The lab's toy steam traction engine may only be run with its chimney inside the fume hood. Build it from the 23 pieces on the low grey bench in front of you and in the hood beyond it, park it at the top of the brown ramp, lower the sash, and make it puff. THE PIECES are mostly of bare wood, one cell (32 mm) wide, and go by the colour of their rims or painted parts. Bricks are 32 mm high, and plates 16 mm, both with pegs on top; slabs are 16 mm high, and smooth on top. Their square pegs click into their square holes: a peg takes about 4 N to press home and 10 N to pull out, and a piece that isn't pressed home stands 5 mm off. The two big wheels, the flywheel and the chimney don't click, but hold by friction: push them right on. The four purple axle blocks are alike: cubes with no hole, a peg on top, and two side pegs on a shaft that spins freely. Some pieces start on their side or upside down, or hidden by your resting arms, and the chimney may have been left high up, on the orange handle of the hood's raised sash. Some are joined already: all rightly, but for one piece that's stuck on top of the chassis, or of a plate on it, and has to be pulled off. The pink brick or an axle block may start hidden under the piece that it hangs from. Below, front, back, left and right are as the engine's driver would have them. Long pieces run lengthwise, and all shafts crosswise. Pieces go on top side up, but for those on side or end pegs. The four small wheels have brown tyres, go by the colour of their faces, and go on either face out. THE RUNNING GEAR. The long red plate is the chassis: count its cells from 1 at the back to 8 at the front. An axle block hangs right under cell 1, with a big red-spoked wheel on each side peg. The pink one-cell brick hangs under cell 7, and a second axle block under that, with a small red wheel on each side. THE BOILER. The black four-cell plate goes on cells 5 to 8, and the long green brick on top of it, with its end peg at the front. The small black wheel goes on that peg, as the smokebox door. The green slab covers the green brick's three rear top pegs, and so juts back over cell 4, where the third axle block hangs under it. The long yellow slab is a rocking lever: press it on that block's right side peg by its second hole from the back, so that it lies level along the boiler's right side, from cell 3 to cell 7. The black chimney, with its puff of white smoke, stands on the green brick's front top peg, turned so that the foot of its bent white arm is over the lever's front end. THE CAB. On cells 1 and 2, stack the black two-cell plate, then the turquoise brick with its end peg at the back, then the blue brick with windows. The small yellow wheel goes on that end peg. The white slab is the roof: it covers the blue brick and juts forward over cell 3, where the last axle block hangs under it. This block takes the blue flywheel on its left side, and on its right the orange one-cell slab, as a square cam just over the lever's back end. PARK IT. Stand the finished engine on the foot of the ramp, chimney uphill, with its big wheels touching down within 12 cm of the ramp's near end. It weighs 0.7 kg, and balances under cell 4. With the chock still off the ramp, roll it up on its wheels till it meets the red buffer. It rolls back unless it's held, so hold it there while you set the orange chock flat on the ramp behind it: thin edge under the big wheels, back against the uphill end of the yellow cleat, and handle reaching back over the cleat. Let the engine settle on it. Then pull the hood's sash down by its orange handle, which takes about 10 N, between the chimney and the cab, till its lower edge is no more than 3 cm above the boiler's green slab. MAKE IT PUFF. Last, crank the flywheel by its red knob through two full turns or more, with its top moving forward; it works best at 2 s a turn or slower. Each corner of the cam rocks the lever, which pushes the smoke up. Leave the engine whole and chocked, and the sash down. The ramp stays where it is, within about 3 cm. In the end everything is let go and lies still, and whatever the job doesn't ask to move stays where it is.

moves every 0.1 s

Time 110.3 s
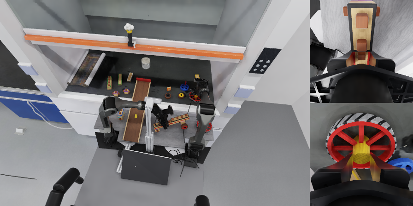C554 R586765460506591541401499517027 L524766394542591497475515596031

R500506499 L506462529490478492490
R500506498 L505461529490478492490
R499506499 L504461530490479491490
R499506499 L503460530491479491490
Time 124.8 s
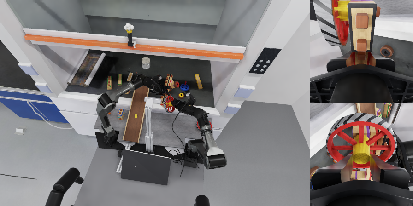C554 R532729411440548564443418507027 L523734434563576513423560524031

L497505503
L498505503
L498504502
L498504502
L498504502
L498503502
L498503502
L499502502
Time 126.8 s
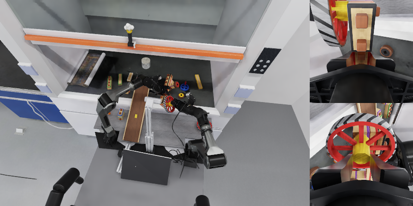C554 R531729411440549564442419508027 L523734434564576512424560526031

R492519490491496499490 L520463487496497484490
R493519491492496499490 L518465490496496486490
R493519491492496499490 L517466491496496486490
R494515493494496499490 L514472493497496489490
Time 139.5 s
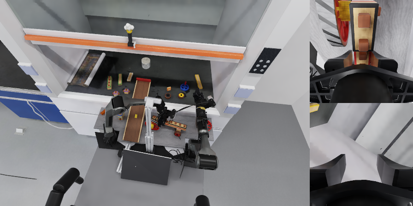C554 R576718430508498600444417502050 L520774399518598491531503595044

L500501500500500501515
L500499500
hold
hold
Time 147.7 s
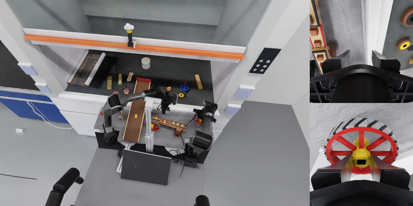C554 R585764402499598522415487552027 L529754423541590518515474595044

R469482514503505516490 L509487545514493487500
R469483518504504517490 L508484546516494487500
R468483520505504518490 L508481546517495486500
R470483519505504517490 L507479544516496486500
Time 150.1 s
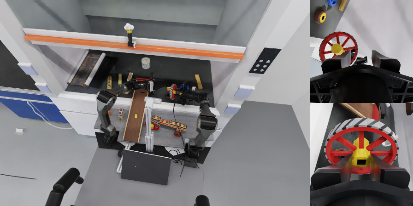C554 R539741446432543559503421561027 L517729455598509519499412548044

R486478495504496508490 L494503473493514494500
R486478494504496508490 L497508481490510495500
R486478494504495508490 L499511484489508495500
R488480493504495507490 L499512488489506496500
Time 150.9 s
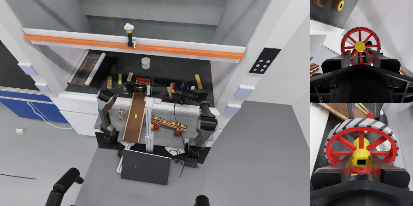C554 R536736445427537558506420559027 L516736448599513506507417555044

R500497500 L512497498494501494500
L512496499494501494500
L512494500494500494500
L511493501495500494500
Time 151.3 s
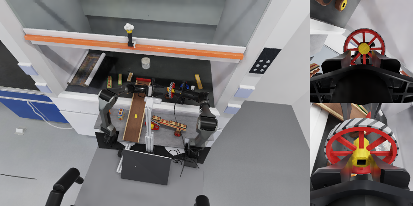C554 R536736445427536558507420559027 L519738447599513505508418556044

L508492500495500493500
L506491500495500493500
L505491500495500493500
L505491500496501494500
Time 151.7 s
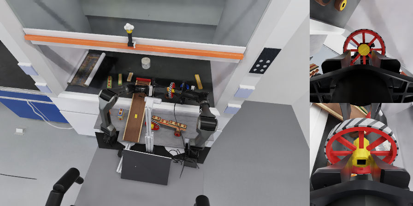C554 R536736445427536558507420559027 L519738448599513506507418557044

L505492500496501494500
L504491499496501494500
L502492498497501495500
L501495498499501497500
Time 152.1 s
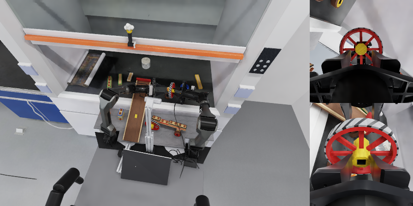C554 R536736445427536558507420559027 L520737448600508505504420560044

L500498498
hold
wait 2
L503501499
L507501498499500501500
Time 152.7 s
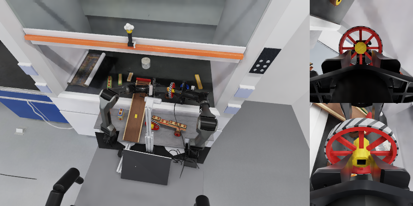C554 R536736445427536558507420559027 L521736447600508504503420560044

L512502499
L515502502
L512502504
L510502504
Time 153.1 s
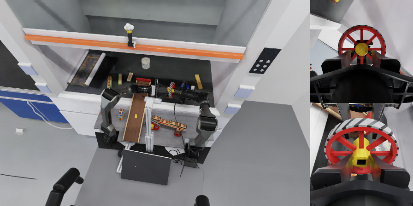C554 R536736445427536558507420559027 L525736447600508503504420560044

L509502504
L509501504
L507501503
L507500503
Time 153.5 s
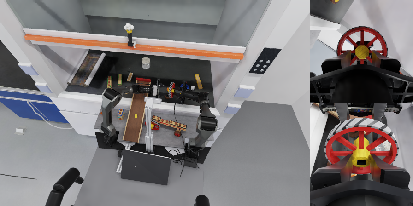C554 R536736445427536558507420559027 L528737447600508503504420560044

L508500503
L506500503
L504500503501498500468
L502500503501498500468
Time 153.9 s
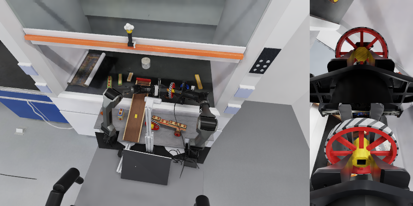C554 R536736445427537558506420559027 L530737447600507504504421561029

L501499503501498500482
L501501502501499501484
L501501502501499501484
L501500502501499501484
L500500502
L500501502
L501501502
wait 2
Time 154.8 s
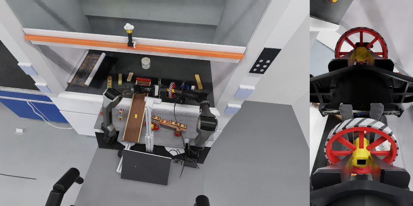C554 R536736445427537558506419559027 L530737447600508504503420560028

hold
hold
R499500500500500500523
R499500500500500500523
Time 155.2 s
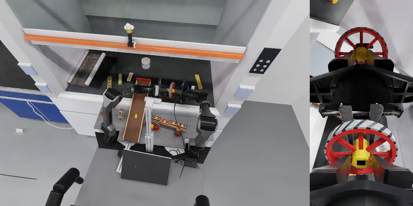C554 R536736445427537558507420559041 L531738448599509506504420560028

R500500500500500500516
L499495497
L499494496
L499494496
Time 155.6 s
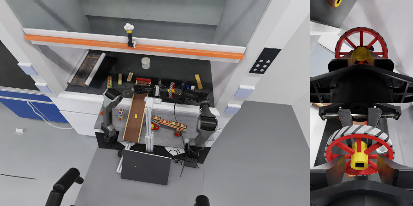C554 R536736445427536558507420559050 L531739448599510506504420560028

L499495497
R507497494 L499496498
R514494488 L499497499
R524491481 L499498500
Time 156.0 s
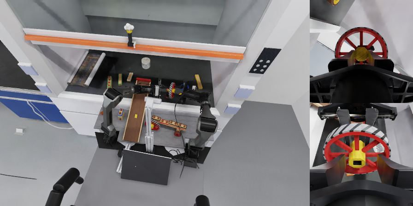C554 R538733443427535559507419558050 L531738448600508505504420560028

R530491476499499498500
R522497481
R507503485501496494500 L491498511500497499490
R496507489505492489500 L483497524500494499490
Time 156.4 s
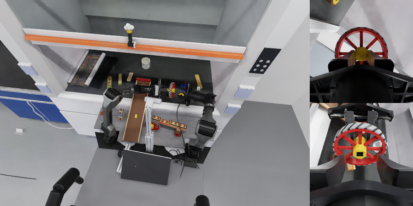C554 R544730437426536557503417556050 L530737449600508506503420560028

R493508490508491487508 L475497533500491499490
R491509491509490486508 L472498537500489500490
R492508493508491488500 L476499531500491500490
R493509493508491488500 L476500529500491500490
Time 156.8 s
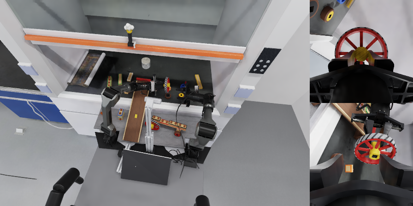C554 R540731434425541553485413546057 L521736460598507517495420560028

R493510493509490487500 L474501531500490500490
R495509495507493489500 L480501523500493500490
R495509495508492489500 L480501522500493500490
R494510494510491487500 L478501522500493500490
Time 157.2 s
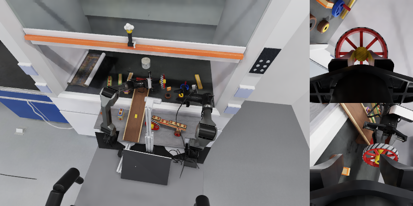C554 R537731431424544549470411534057 L514736468597507525490420559028

R494511493512489485500 L484502516500495501490
R494511492512489484500 L491502509500497501490
R495512493512489484500 L497502503
R495512494512489484500 L500502500
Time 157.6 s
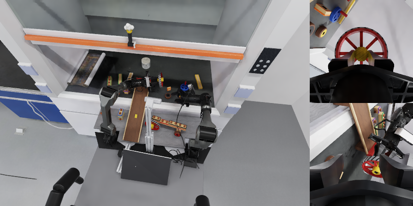C554 R534732426424549543453413515057 L510736472596507529488420559028

R496512495513490485500 L500502500
R497512496513490485500 L500502500
R498512496513490485500
R498513496513489485500
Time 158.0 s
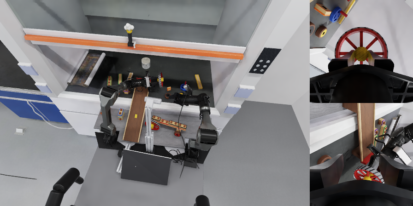C554 R531733422425553539440420493057 L510736472596507529488420559028

R499515495513489485500
R499516495513488485500
R499519494512488485500
R499521493512488485500
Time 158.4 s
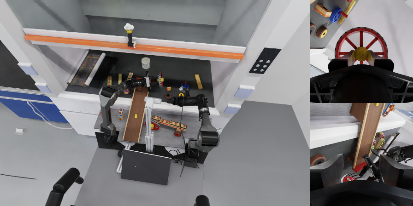C554 R528736417426558534433432470057 L510736472595507529488420559028

R500524492511488485500
R501526492511487485500
R501526492510487485500
R502526492510487485500
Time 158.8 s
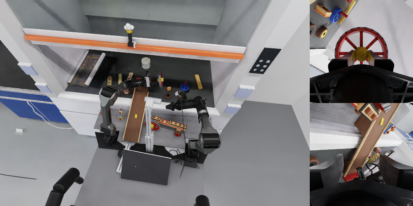C554 R527741411428564528432446449057 L510736472595507529488420559028

R503526492510486485500
R503526492511486486500
R503526492511486486500
R504526492511485486500
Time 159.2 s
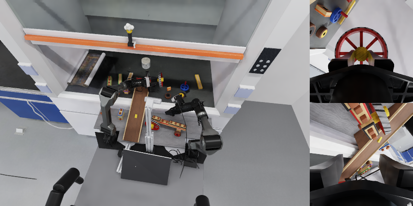C554 R526747405432570522439462431057 L510736472595507529488420559028

R505526493510485486500
R506526493510485487500
R506526493510485487500
R506526492511485487500
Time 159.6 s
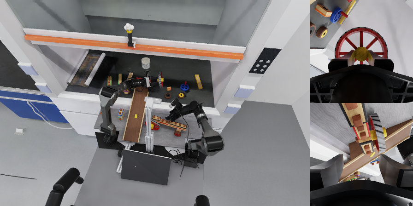C554 R526752400436575516452477415057 L510736472595507529488420559028

R505527493511484487500
R505528495510486488500
R505524499507490490500
R503522504504495493500
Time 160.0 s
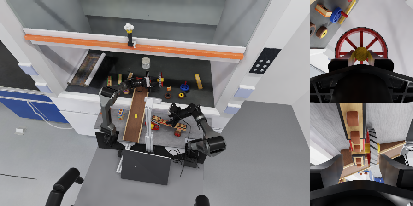C554 R525757396439578513466489406057 L510736472595507529488420559028

R502521507503499495500
R501521509502501495500
R501521509501502496500
R501520509500502496500
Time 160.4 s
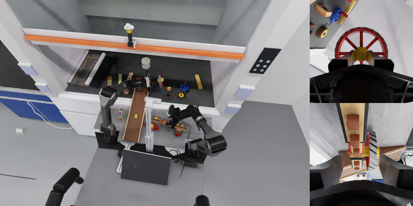C554 R525759395440579514469494405057 L510736472595507529488420559028

R501520509500502496500
R500520509499502497500
R501518509499503497500
R502515509499503497500
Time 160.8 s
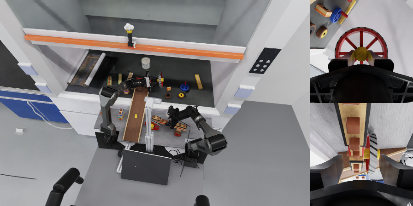C554 R523761396440579514470494405057 L510736472595507529488420559028

R503513508499503497500
R504513508499503497500
R504512508499503497500
R504512508499503497500
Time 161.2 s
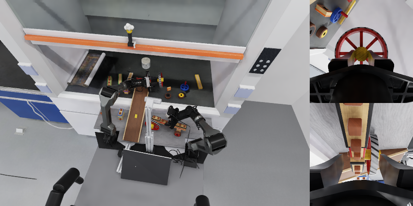C554 R523763396441580514469494405057 L510736472595507529488420559028

R504510506499502497500
R503507503
R502504502
R502502500
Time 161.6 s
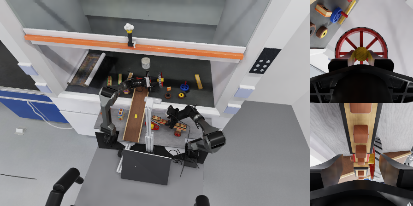C554 R524765398443581514468493406057 L510736472595507529488420559028

hold
hold
hold
hold
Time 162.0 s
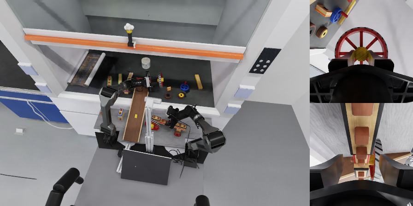C554 R524765398443581514468494405057 L510736472595507529488420559028

hold
R497505500
R494510501
R492513503
R491511504
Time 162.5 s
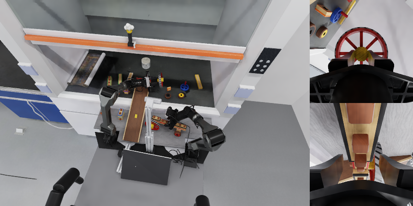C554 R523769398444582513468493405057 L510736472595507529488420559028

R491508504
R492507503
R493506502
R493505502
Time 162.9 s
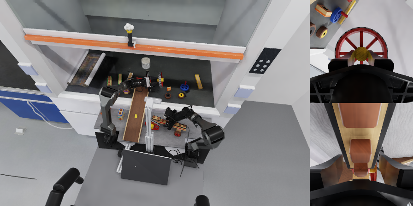C554 R521772398444582513468493406057 L510736472595507529488420559028

R495503502
R495502502
R495502502
R496501501501500501460
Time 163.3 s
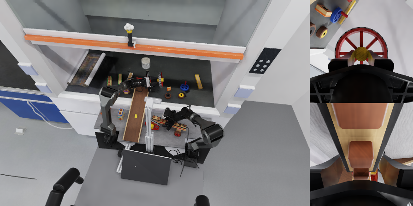C554 R520773399444582513468493406050 L510736472595507529488420559028

R498500501501500501460
R499499500501500501473
R499499500501499501485
R499499500501499501485
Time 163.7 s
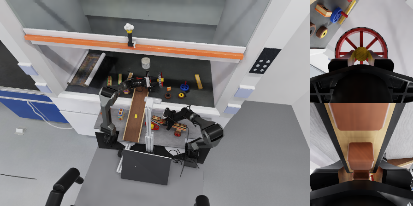C554 R519773399444582514467493406031 L510736472595507529488420559028

R499499500501499501485
hold
hold
hold
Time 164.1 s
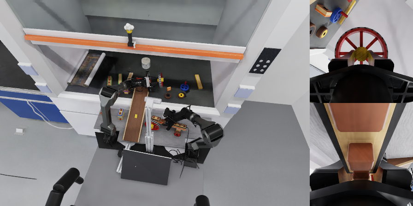C554 R519773399443581514468494405031 L510737472595507529488420559028

hold
hold
R500488501
R499476501500501501490
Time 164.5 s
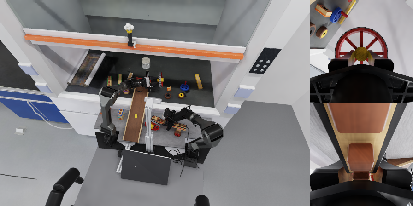C554 R519773398444581513469494405031 L510737472595507529488420559028

R499469502496508504490
R499464503493514507490
R499471504490518508490
R499477504489520509490
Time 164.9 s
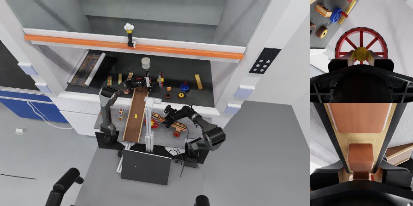C554 R519766398441580513456483412031 L510737472595507529488420559028

R499481504489520509490
R499482505489520510490
R498482505489521511490
R497482505488521512490
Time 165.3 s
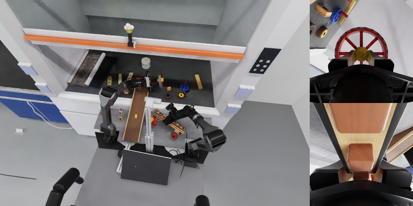C554 R520763399439577516441469425031 L510737472595507529488420559028

R497483504487521512490
R498483503487520512490
R498483503487520512490
R498483503487520512490
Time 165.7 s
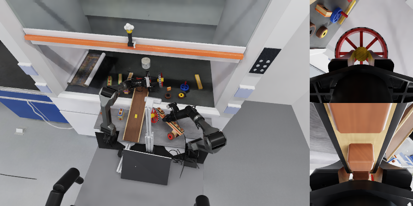C554 R520761399435574519431453445031 L510737472595507529488420559028

R497483503487520513490
R497483503487520513490
R497482503487519513490 L506488493495499494490
R497482504486519513490 L512477485490498488490
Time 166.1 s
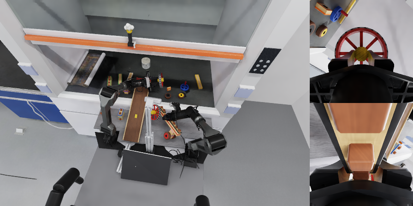C554 R520759400432570522427439468031 L511735470596506529486422561028

R497485503490513510490 L510478487491498489490
R497484503490514511490 L509474487489497486490
R497483503490515512490 L508472487487496484490
R497482503487517514490 L509470484484496482490
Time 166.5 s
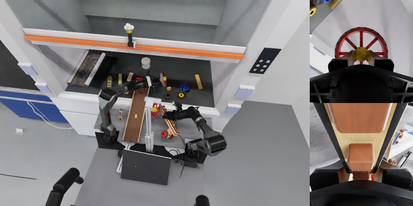C554 R520757400430567524429431487031 L515727465595495532473433569028

R497482503486518514490 L508468483483496481490
R497481503486517515490 L504470483483497481490
R497481503486517515490 L502471483483497481490
R497480503486517515490 L500474484483498481490
